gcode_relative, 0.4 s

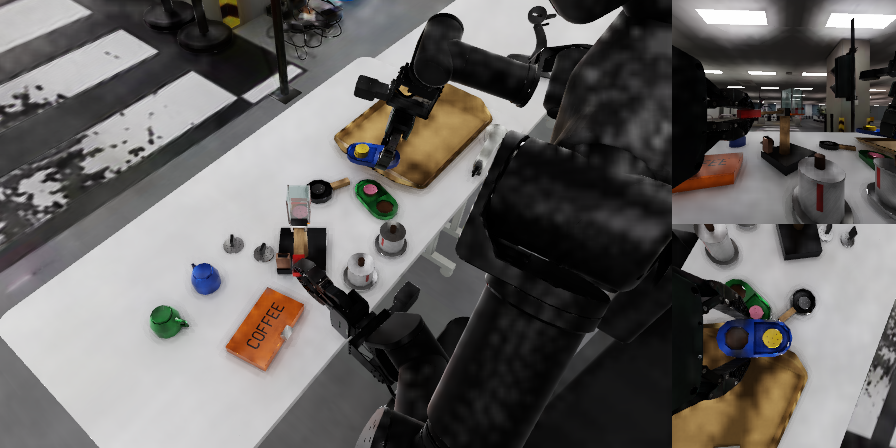R 462 -229 70, 24 10 -97, 41 -91 1, 72. L 371 181 128, 99 -14 1, 1 -1 -100, 17. Camera 5 535 918, 38 -48 -79, -78 -62 0

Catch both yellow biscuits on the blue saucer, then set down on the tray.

T1 G91 G1 X-22.6 Y-77.3 Z-18.3 A0.1 B0.0 C-24.2 S31.4
T2 G91 G1 X-0.6 Y0.0 Z-0.1 A0.0 B0.0 C0.0 S14.0
